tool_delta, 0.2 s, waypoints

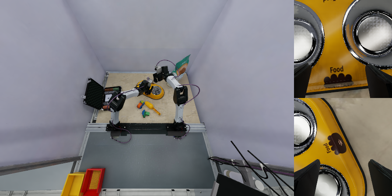R 115 828 704, -49 65 58, 80 7 60, 70. L 18 879 593, 43 61 66, 83 2 -56, 76. Camera 959, 0 88 48, 100 0 0

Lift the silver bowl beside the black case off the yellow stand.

R526468554509497485499 L522504485499508499500
